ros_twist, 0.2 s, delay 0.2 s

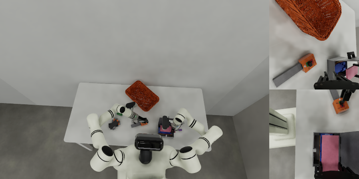R 257 -236 104, 0 1 -100, 100 -8 0, 49. L 316 -28 106, -6 -62 -78, -7 -78 63, 20. Camera -90 48 1405, 48 1 -87, 0 -100 -1

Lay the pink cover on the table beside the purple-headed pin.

right_twist: {linear: {x: -0.059, y: -0.244, z: -0.003}, angular: {x: 0.02, y: 0.02, z: 0.20}}
right_gripper: {position: 0.038}
left_twist: {linear: {x: 0.000, y: 0.000, z: 0.000}, angular: {x: 0.00, y: 0.00, z: 0.00}}
left_gripper: {position: 0.020}
